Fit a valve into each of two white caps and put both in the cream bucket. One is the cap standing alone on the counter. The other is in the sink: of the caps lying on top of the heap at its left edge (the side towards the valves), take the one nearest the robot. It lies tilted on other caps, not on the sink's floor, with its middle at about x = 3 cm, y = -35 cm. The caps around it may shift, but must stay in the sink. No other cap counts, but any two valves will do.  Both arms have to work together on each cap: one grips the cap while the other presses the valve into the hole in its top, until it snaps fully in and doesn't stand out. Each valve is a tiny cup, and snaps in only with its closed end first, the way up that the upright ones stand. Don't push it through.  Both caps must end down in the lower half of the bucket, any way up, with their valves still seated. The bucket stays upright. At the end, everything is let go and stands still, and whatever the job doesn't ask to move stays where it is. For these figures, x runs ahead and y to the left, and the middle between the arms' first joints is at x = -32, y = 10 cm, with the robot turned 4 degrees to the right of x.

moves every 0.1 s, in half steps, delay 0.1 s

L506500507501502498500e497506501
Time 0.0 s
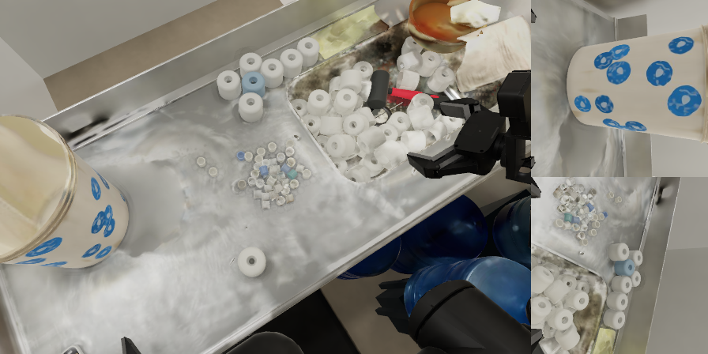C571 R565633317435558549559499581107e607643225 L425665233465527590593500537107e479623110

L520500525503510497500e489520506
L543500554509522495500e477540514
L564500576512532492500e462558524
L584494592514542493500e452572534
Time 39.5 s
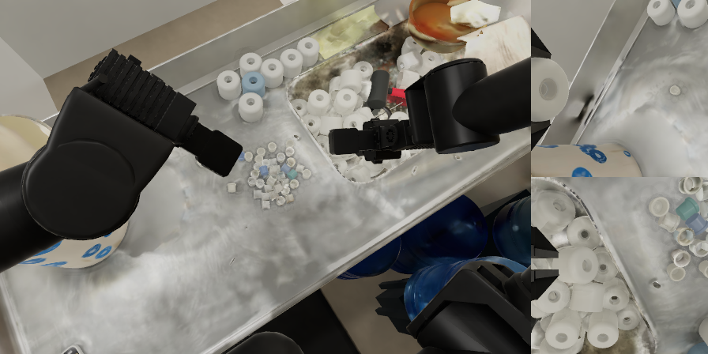C571 R554678331481592534493464593011e587547287 L449615316460582542449518416056e414564231

L426462502485518526490
L452476500491510516490
L451478498490508513490
L440478493481516520490e499468480
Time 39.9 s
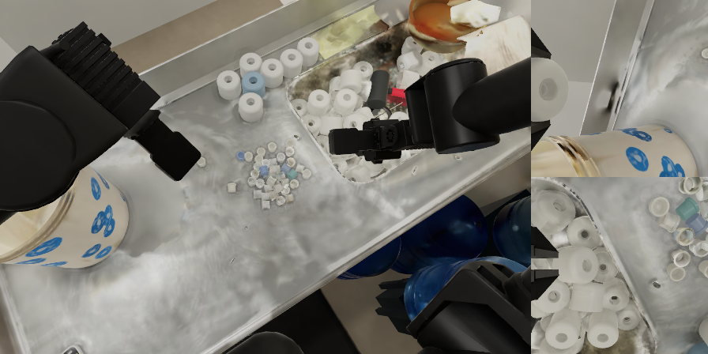C571 R554678331481592534493464593011e587547287 L437609317453578540437502422056e412559227

L451478498488508513490e502472484
L451478493488510513490
L439482486478518517490
L452484491487508510490
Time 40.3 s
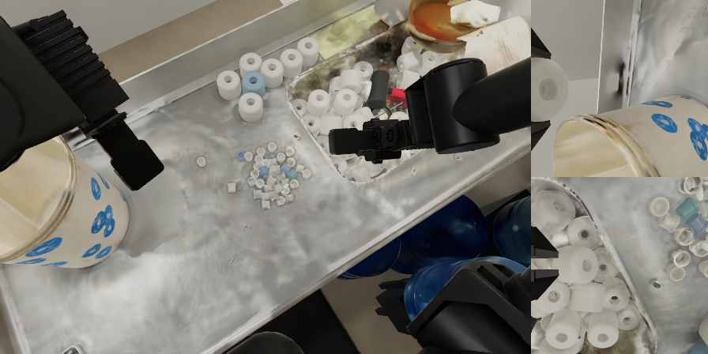C571 R554678331481592534493464593011e587547287 L427606315448577536430484431056e412555224

L453486488486506507490
L440492478476514512490
L448490485484508509490
L451498482483508504490
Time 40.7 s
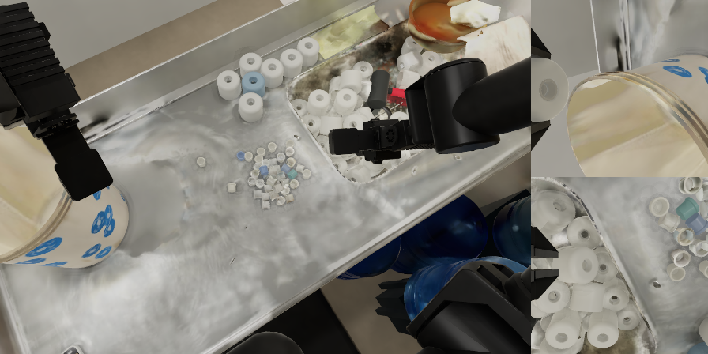C571 R554678331481592534493464593011e587547287 L417604312445578530426470440056e412553223

L441504474474512505490
L445502480481508503490
L451514482484506498490
L445530476479508494490
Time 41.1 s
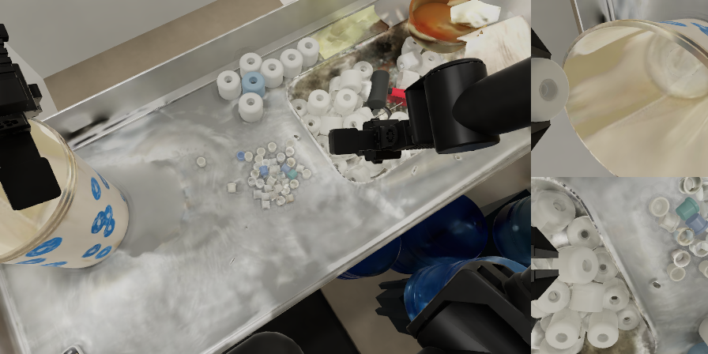C571 R554678331481592534493464593011e587547287 L407605308445580523422460451056e411554223

L443532475480504492490
L454544479484502485490
L461558484487502480490
L461562484487502480490
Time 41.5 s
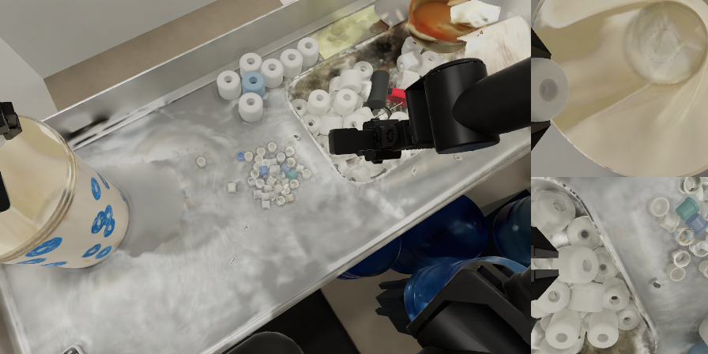C571 R554678331481592534493464593011e587547287 L398612304453587515417461460056e410558224

L471566486490502481490
L484572491493502480490
L487576490492502477490
L490546494495500485490
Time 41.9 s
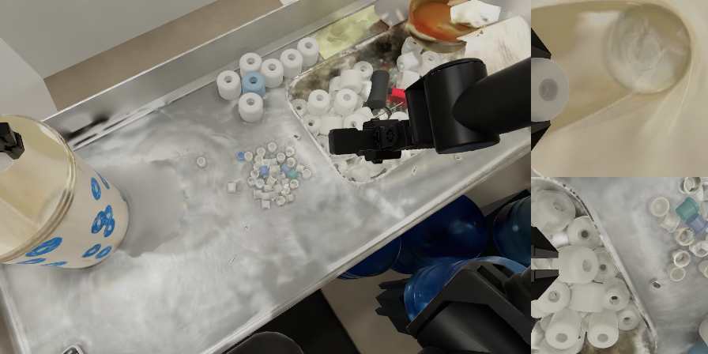C571 R554678331481592534493464593011e587547287 L393625302466594510411471464056e408566227

L501548496498500488490
L507562499497502486490
L501578492494502483490
L501552496496502488490
